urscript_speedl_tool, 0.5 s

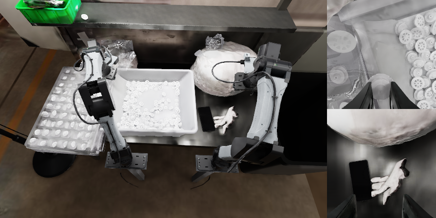R 333 595 442, 1 90 44, 100 1 -4, 46. L -287 756 612, 10 96 27, 95 -1 -30, 20. Camera 901, 0 88 48, 100 0 0

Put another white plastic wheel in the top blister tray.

speedl(in_tool([0.000, 0.000, 0.000, 0.00, 0.00, 0.00]), a=5) # right
rq_move(135) # right
speedl(in_tool([-0.019, -0.104, 0.000, 0.07, -0.03, -0.22]), a=5) # left
rq_move(215) # left
